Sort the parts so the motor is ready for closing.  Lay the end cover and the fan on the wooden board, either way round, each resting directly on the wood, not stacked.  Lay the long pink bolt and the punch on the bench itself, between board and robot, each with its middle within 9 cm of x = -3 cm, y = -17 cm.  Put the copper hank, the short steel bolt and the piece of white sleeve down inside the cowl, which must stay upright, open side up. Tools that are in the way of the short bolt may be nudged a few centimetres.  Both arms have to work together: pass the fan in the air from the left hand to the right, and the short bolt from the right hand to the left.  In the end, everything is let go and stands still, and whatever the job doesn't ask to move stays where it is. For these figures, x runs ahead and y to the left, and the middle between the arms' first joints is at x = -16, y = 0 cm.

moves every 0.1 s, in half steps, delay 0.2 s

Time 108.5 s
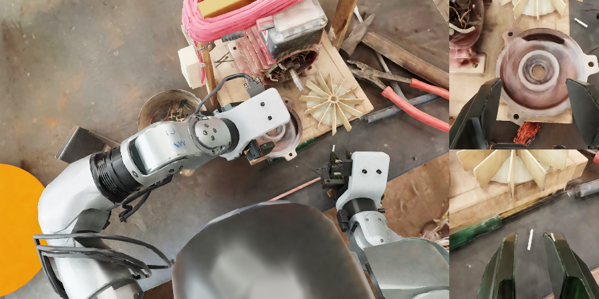C579 R551653277498558582600506498020e591611218 L516641285555578528538506408056e455606251

L457502484499536523480
L464512489499536523489
L468518490500536521500
L482516492502526515500
L484516497503522511500
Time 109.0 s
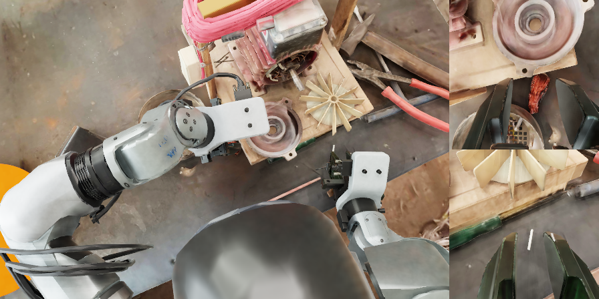C579 R551653277498558582600506498020e591611218 L504643282544589514512509401037e451597250

L489514496501518511500
L490514499501518511500
L492512500501516509500
L496510501502514507500
L500508500503512505500
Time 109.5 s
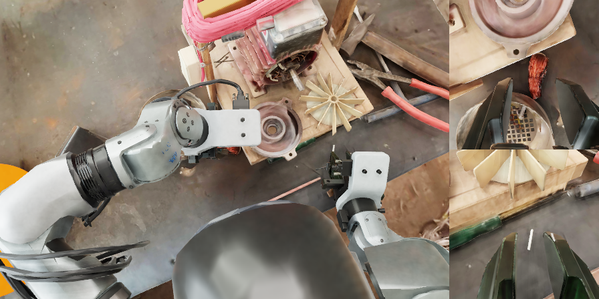C579 R551653277498558582600506498020e591611218 L501646281538592509501510400037e451595250

L500508500501512504500
L503508499501512504500
L503508499501512504500
L504504499501510503500
L506500502502506501500
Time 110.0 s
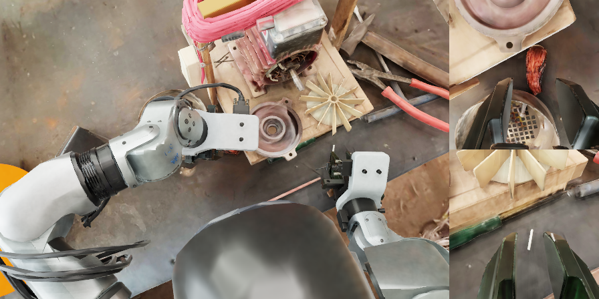C579 R551653277498558582600506498020e591611218 L500649280534594507494509401037e451595250

L506498502
L506496502
L506496502
L506496502
L506496502
L506496502
L506496502
L504498501
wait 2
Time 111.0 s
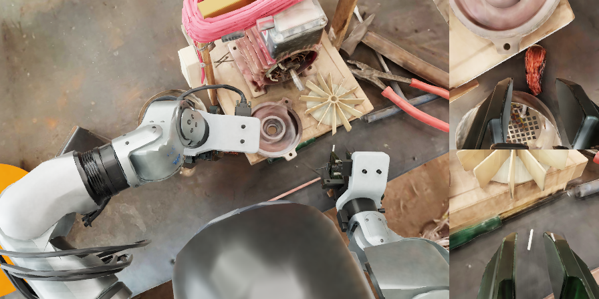C579 R551653277498558582600506498020e591611218 L500649280534594507492510401037e452595250

hold
hold
L504520501
L506536500
L504536501
L501530503
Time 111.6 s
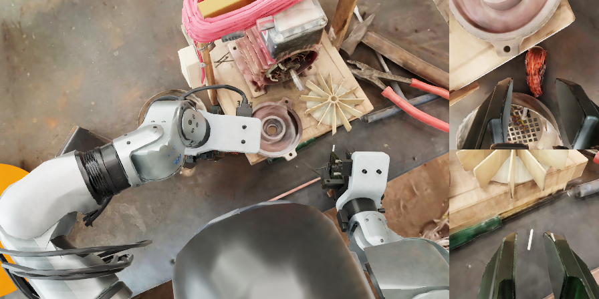C579 R551653277498558582600506498020e591611218 L501652280534594506491510401037e452596251

L504528501
L504528499
L502522501
L502518501
L503518499
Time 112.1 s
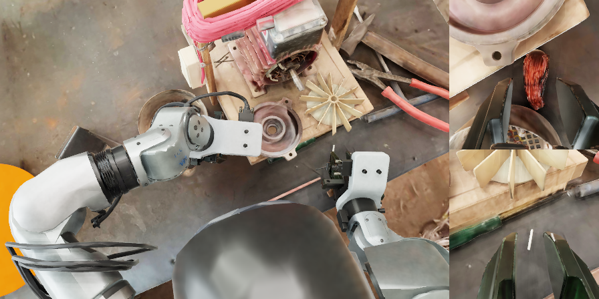C579 R551653277498558582600506498020e591611218 L501658280534594507491510401037e453600251

L503518499
L501516498
L503516499
L503514499
L503510499
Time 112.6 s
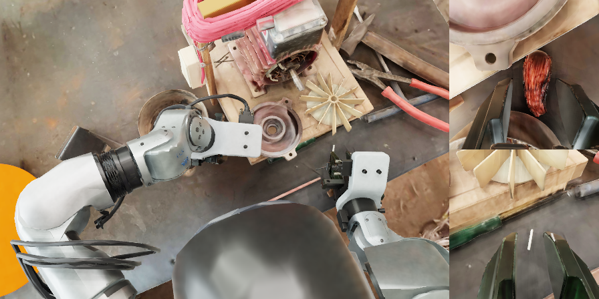C579 R551653277498558582600506498020e591611218 L502660280534594507491510401037e453602251

L501506498
L501504498500502500463
L501504498500502500463
L501502496498502499478
L501502496498500499484
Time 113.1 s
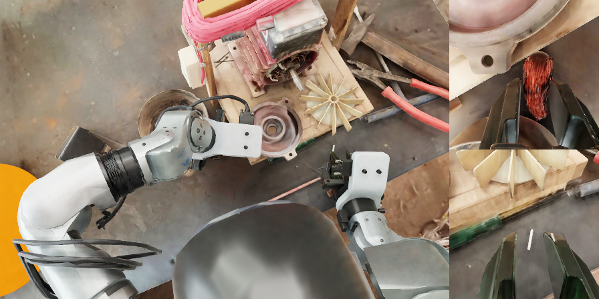C579 R551653277498558582600506498020e591611218 L502661281534594507491511401017e454603252

L501502496498500499484
L501502496500500500484
L501502496
L501504498
L501504498
hold
L501502496
L501502496
L499502497
L499502497
L499502496
L499502496
L501502496
L499502497
hold
L501502496
L501502498
L499502497
L499502496
L501502496
L499502497
L499502497
L499502497
L499502497
L501502496
L499502497
L499502497
L494488479497498503490
L487472460498498506490
L485452449498496508490
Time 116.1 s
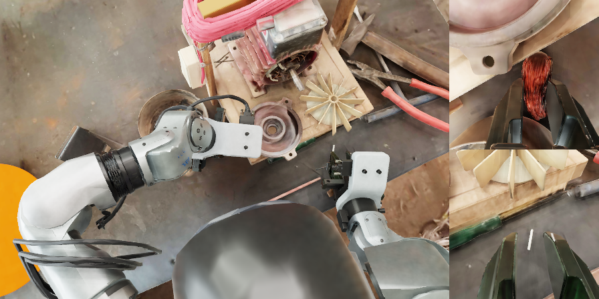C579 R551653277498558582600506498020e591611218 L501661279533594507491510401017e452601251

L488438452501498504490
L488432471503490499490
L487430488507482492490
L484442510509474484490
L482454524511470478490
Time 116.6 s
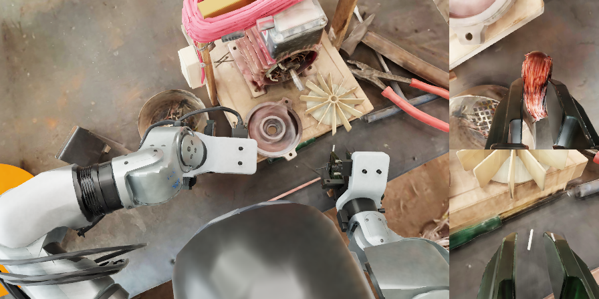C579 R551653277498558582600506498020e591611218 L497649273531594511498512401017e448596246

L477470533510468474490
L472480535511468472490
L462484542511466472490
L453486544509464471490
L453486544506464473490
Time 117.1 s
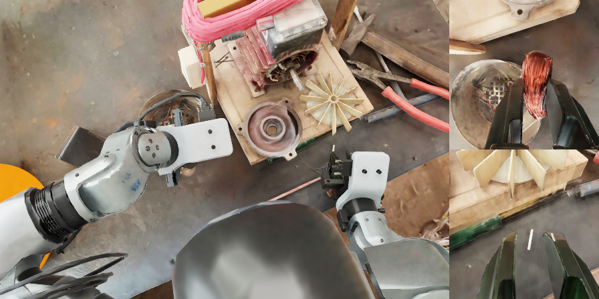C579 R551653277498558582600506498020e591611218 L490643279542587526525517405017e442596238

L450488545506464473490
L460496542506464475490
L464502541506462475490
L482522536503474482490
L492534533501486490490
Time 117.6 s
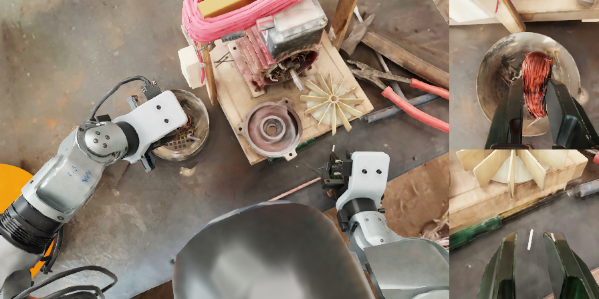C579 R551653277498558582600506498020e591611218 L480644288547578541553512416017e438600231

L499538529501494496490
L497536524501494498490
L497526516
L500520513
L503516509
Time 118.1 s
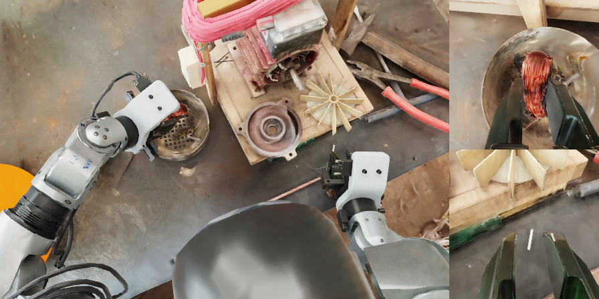C579 R551653277498558582600506498020e591611218 L479652293548576544560508421017e440605233

L506516508
L504512508
L504512508
L505510506
L505510506
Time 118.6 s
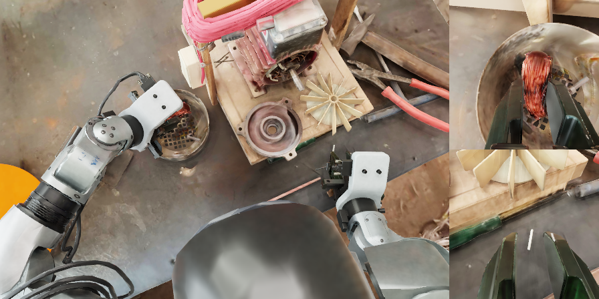C579 R551653277498558582600506498020e591611218 L480656294548576544560508421017e441608234

L505508506
L503506503
L501502503
L502500501500500500514
L501498503500500500512
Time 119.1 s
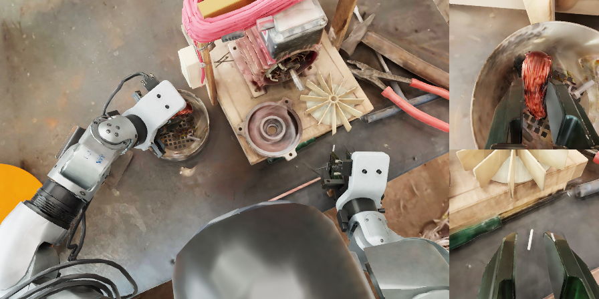C579 R551653277498558582600506498020e591611218 L481657295548576545561508421017e442609235

L502498501500500500509
hold
L501496503
L501496503
L501496503
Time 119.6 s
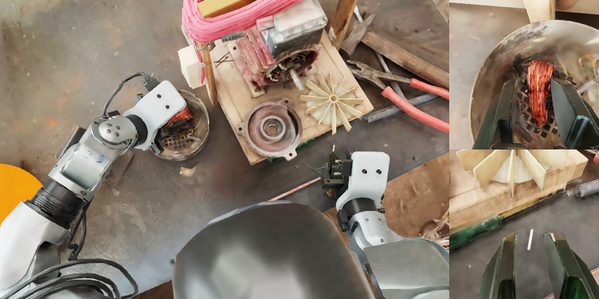C579 R551653277498558582600506498020e591611218 L481657295547576544561508421028e442609235

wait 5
R500508500
R499514502
R501520504
R498518506
R499514504
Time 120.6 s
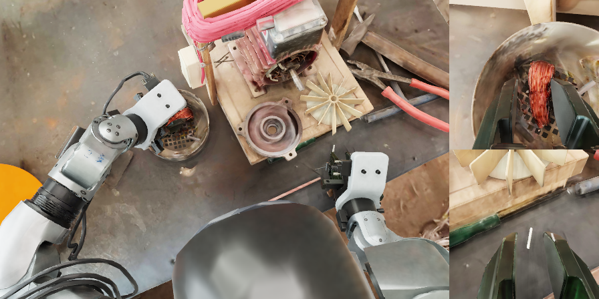C579 R551654277499558582600506497020e591612218 L481657295547576545561509421028e442609235

R499512504
R499512504
R499512504e502506513
R501510504e502504515
R501510503
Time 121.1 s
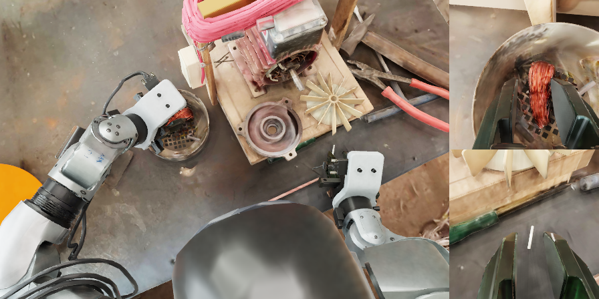C579 R551657278498558582600506498020e590614218 L481657295547576545561509421028e442609235

R501512503
R499512502
R499510504
R499510502
R499508502
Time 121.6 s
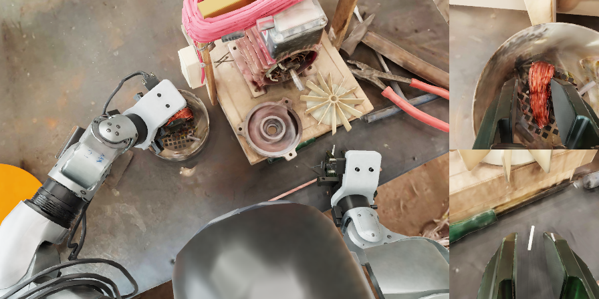C579 R551659279499558582600506497020e590615220 L481657295547576545561509421028e442609235

R499508502
R499508504
R499508504
R499510504e500504513
R499510504e500504513
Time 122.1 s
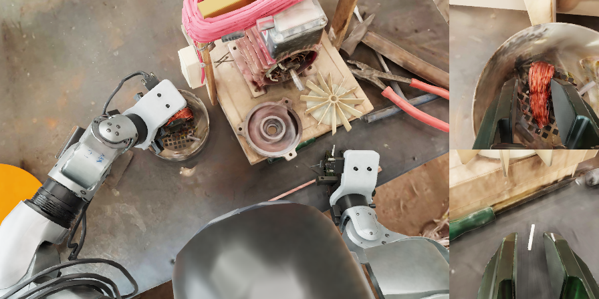C579 R551661279499558582600506497020e590616220 L481657295547576545561509421028e442609235

R499508502
R503506499
hold
R501502503500502500480
R502502501500502500480
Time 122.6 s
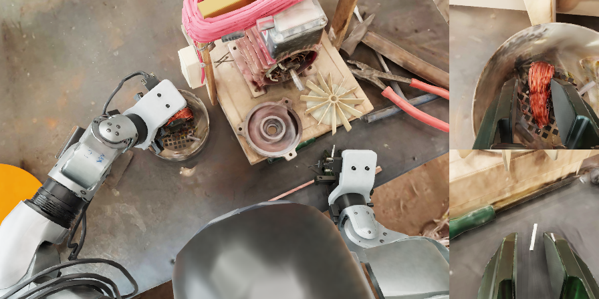C579 R551662279498557582600506498020e590616221 L481657295547576545561509421028e442609235

R500502500500502500492
hold
hold
hold
hold
